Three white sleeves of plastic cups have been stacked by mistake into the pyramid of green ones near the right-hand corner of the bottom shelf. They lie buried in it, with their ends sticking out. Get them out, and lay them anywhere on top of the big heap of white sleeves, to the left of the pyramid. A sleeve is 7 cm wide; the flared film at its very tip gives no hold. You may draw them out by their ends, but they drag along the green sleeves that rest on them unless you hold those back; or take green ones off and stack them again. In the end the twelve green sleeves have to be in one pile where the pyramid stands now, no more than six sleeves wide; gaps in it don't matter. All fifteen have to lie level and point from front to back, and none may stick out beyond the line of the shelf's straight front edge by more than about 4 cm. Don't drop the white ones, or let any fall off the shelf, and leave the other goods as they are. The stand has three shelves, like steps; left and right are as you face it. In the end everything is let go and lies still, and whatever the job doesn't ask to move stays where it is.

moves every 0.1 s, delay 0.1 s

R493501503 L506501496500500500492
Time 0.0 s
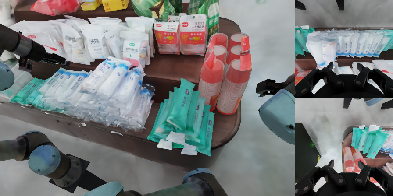C550 R581609327515588546406498534088 L378607406519587545407502536087

R487503506 L513502493501500500492
R471506514498500500500 L528504485502500500493
R460508519497500500500 L537505480503500499500
R443511527496500501500 L551506471504501499500
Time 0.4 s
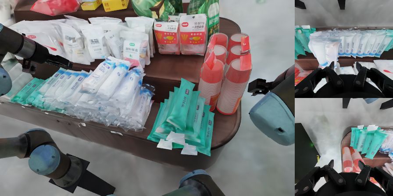C550 R572610332515588545406498534088 L386608401519586547407501536079

R436513530496500501500 L557507468505501499500
R429514533496500501500 L565510463505501499500
R429514533496500500500 L566512461505500498500
R430517533496500500500 L566516458506500498500
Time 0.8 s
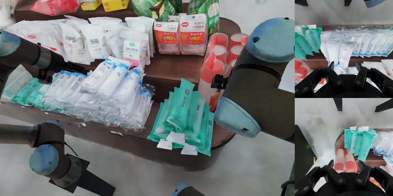C550 R548615344514591540406499534088 L408611388521583551407500537079

R430520534496500500500 L565518457506500498500
R435531531497500501500 L564522455506500498500
R439540529497500500500 L563525454506500499500
R454545522 L560529453506500498500
